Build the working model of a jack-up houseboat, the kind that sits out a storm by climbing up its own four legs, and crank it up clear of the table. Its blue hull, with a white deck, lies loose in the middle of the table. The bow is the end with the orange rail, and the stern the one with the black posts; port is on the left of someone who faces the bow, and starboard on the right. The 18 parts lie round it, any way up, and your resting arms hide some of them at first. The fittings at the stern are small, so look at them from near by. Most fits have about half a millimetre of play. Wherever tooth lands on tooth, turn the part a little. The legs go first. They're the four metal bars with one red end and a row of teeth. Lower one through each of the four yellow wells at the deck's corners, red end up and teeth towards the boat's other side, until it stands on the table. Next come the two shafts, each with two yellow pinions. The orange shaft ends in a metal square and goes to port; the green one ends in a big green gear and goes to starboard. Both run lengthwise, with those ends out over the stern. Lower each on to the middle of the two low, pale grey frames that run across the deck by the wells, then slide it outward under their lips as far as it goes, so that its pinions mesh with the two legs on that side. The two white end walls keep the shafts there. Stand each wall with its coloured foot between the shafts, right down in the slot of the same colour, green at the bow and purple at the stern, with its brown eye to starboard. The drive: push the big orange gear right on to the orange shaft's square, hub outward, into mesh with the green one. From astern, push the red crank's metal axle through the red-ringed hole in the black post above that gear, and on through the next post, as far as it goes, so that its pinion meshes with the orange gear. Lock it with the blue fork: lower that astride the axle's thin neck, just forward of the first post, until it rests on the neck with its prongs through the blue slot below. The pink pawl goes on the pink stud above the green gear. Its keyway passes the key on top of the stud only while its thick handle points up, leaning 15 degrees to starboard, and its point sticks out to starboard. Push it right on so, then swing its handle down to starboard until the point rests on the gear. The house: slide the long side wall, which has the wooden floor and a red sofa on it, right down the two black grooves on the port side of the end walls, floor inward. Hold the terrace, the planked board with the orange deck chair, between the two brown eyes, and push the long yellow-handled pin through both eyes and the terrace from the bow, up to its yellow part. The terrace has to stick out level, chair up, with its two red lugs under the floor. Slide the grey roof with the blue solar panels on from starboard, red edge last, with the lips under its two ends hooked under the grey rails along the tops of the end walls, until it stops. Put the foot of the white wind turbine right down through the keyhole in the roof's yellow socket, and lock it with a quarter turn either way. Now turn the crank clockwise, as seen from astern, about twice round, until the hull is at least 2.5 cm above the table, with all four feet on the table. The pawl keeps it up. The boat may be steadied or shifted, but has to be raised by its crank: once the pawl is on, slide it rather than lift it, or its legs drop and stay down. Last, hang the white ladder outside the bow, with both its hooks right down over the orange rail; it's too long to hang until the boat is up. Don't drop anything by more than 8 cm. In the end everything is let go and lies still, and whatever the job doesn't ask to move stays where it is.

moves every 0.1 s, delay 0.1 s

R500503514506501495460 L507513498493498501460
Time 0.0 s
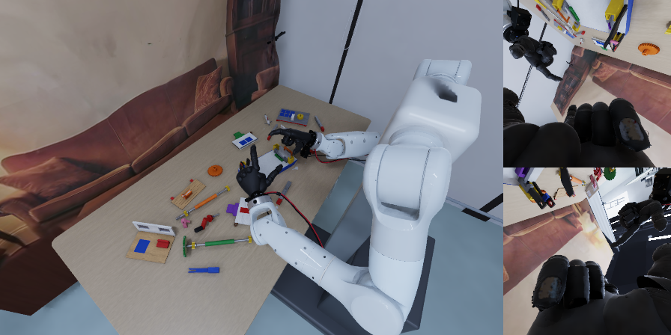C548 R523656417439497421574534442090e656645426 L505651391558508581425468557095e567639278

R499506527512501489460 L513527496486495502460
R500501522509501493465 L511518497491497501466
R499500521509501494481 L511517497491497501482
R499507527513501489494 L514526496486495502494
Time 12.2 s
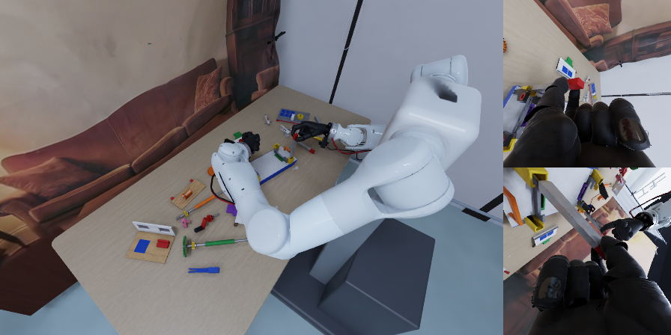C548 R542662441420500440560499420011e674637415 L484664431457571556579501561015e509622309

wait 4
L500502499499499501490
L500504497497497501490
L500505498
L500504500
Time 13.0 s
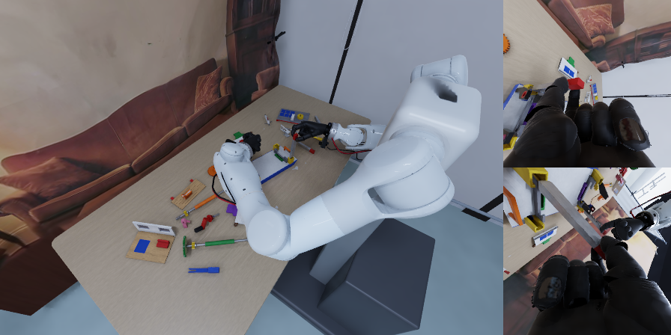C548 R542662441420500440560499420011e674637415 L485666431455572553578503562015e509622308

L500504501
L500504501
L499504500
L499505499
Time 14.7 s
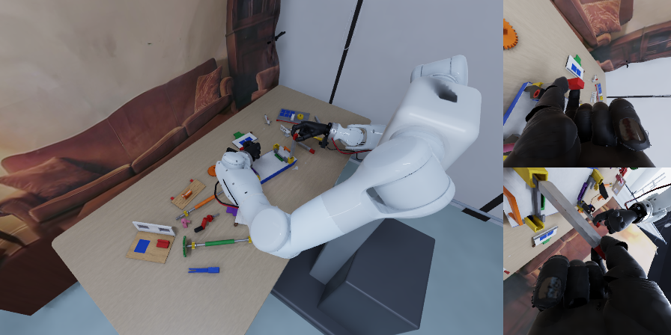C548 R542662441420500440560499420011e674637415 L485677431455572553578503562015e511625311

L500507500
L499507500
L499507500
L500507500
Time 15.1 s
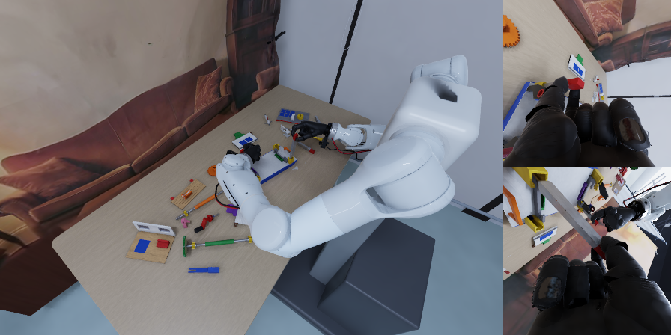C548 R542662441420500440560499420011e674637415 L485680431455572553578503562015e512626312

L500504499500500500516
L500501499500500500516
L500501499500500500511
L500501499
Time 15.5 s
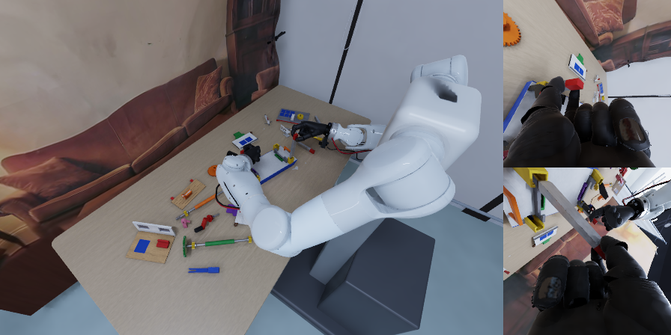C548 R542662441420500440560499420011e674637415 L485681431455572553578503562025e512626312

L499501499
L499500500
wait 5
R501501500500500498493
R502502501499500497493
R501503500
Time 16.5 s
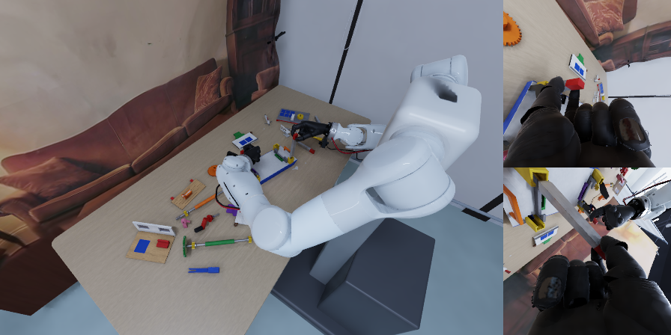C548 R542662441420501440560498420011e674637415 L485681431455572553578503562025e512626312

R499504500
R498505500
R498504500
R498504499
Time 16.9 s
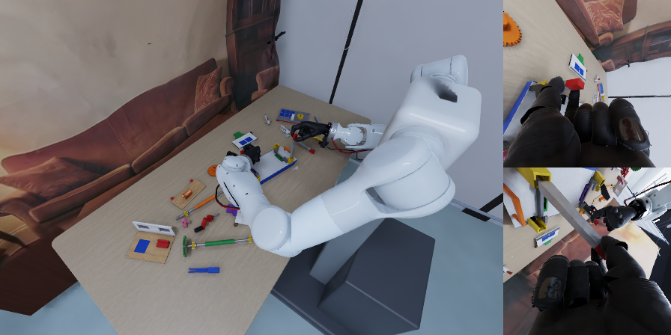C548 R542663442420502440559498420011e674637416 L485681431455572553578503562025e512626312

R498504499
R499504499
R501504500
R501503500
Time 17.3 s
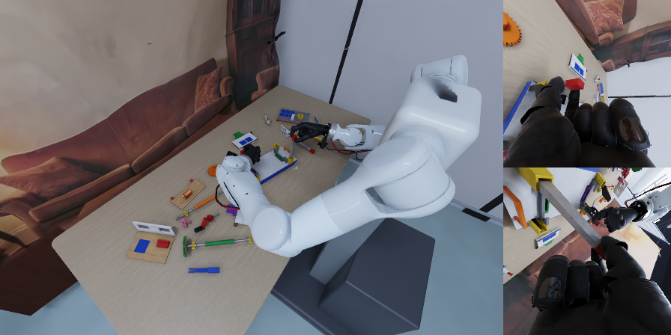C548 R541664441420502440560498420011e673638416 L485681431455572553578503562025e512626312

R500502500
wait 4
R500506499
R501511499
R501517499
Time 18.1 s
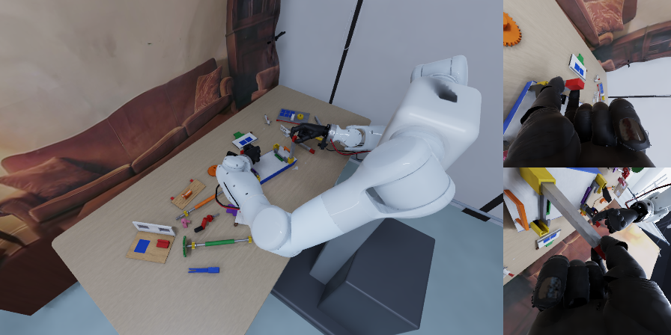C548 R541667441420502440560497420011e673638416 L485681431455572553578503562025e512626312

R500518499
R500513500
R500510500
R500510500
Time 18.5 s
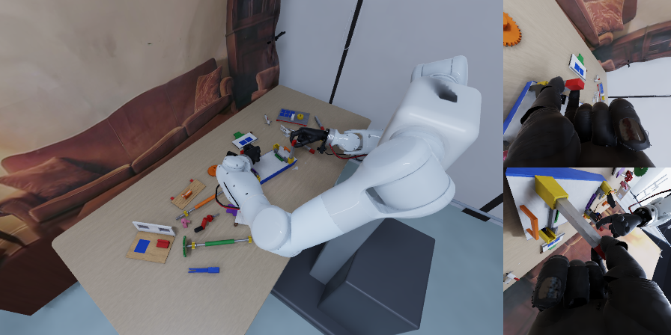C548 R542672441420502440560497420011e671639415 L485681431455572553578503562025e512626312

R500510500
R500509500
R500507500
R500507500
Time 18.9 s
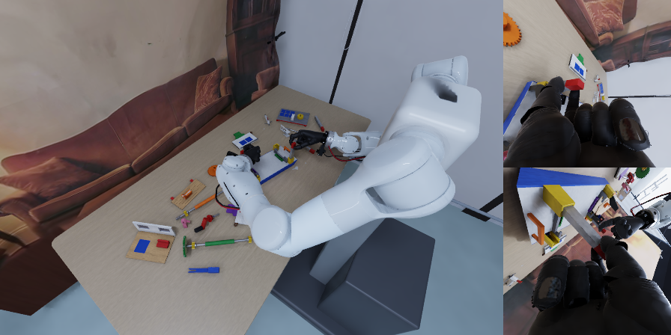C548 R541676441420502440560497420011e670640415 L485681431455572553578503562025e512626312

R500507500
R500506500
R500503500501501500515
R500501500501501500515
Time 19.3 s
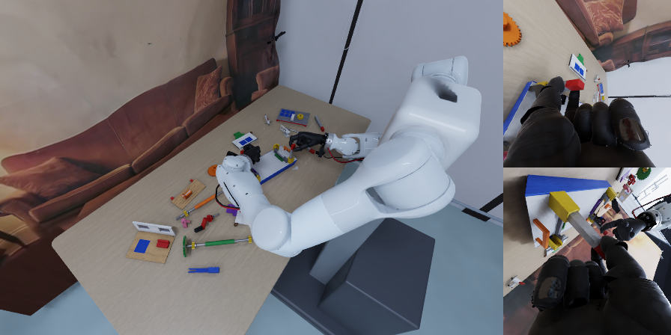C548 R541678441420502441559498420011e669640415 L485681431455572553578503562025e512626312

R501500500500500500509
hold
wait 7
R510500508 L506491493
R521500515 L512481485
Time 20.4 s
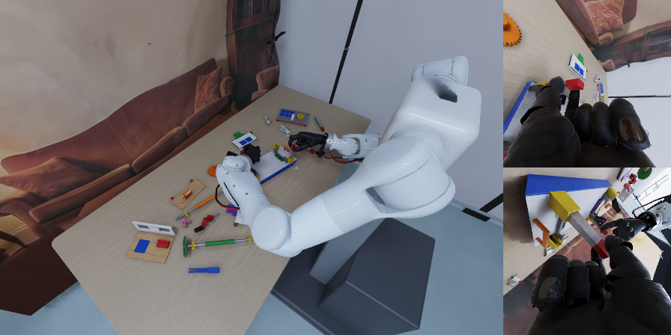C548 R542678441420502441559498420020e670640416 L485680430455572553578503562025e512626310

R521503516505497499507 L506483475501497498500
R515504512509494499507 L499490469502493496500
R510504510509494499500 L495497469502492496500
R507503509509494499500 L495499469502493495500
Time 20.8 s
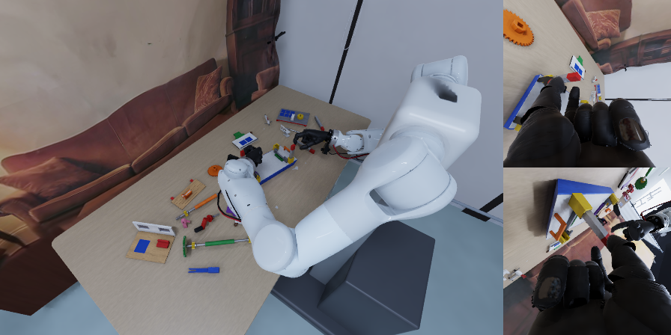C548 R550679446424508435565504424025e673637421 L486675419454573550573499569025e514623297

R505503507509493499500 L492501468503492495500
R504503507510493500500 L489503465502490495500
R502502505506497500500 L495502479501494496500
R502503505506497500500 L495502479502494497500
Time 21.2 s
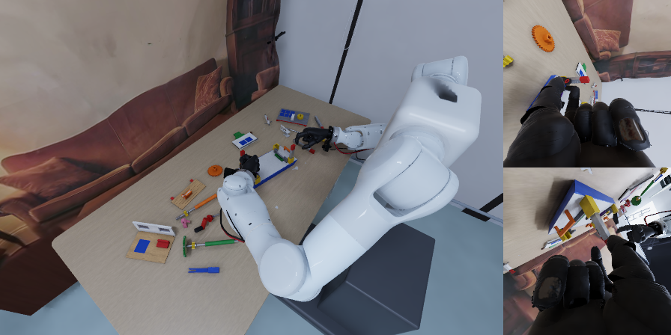C548 R552680448430516430572512431025e673635426 L482675407453575547564492576025e517620286

R504503505509494500500 L492502472503492495500
R504503507510493499500 L489507463501490494500
R502502505506496500500 L494504479501494497500
R502502505506496500500 L495504479501495497500
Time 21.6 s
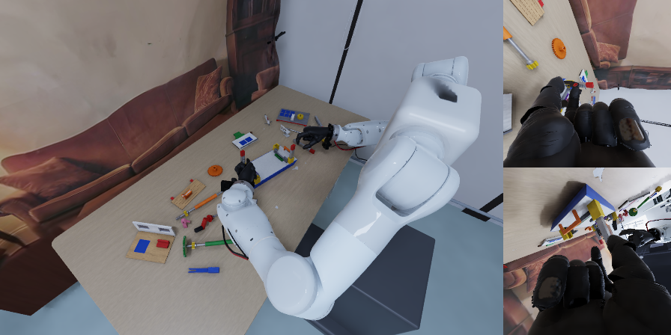C548 R553681449436524427577518439025e673634430 L479676397453576545556486582025e519618279

R504504504508493499500 L492504472502492495500
R504503506510492500500 L488508464502490495500
R502501504506496500500 L495505479501494497500
R502502504505496500500 L495506478501494497500
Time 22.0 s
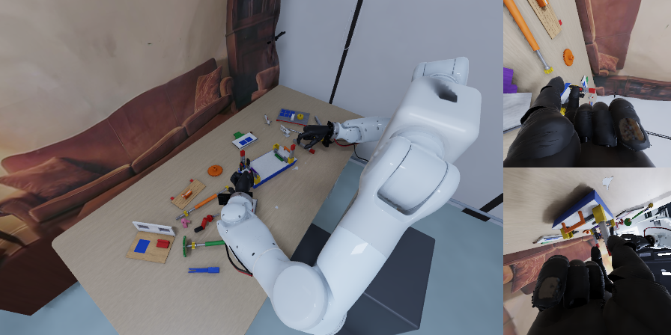C548 R555683451443533425582524449025e672633434 L476678385453578541545481587025e522613273

R503503504508494500500 L491505472503492495500
R504503506510493499500 L489510464501491495500
R502501504506496500500 L494506478500494497500
R502502504506496500500 L494506478501494497500
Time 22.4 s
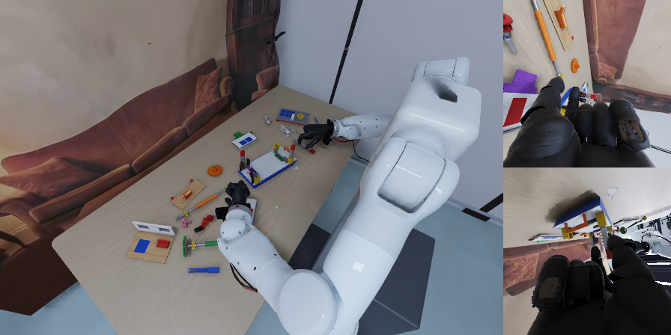C548 R556684452449541424586528458025e671632437 L472680376454579539535476590025e524610269

R504504503508493500500 L492507472502492495500
R504503506510493500500e497492518 L489511464501491494500
R501502505506496500500e498492514 L494506479501495497500
R502502503506495499500 L494507479501494497500
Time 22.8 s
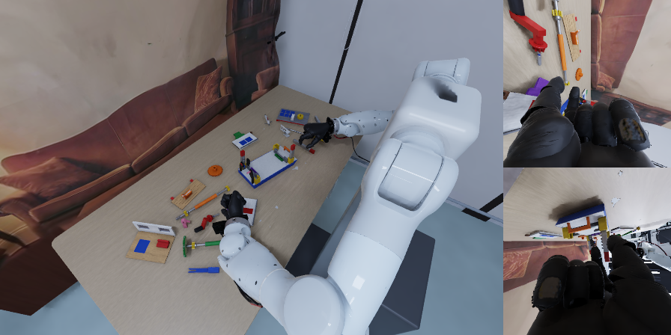C548 R558685453456550425590532469025e670630442 L469683364455582536523471593025e525607265

R504503503508493499500 L492508472502492496500
R504503505509493500500 L490512464501491495500
R502502504506496500500 L494508478500494497500
R502502503506496500500 L494508479500494497500
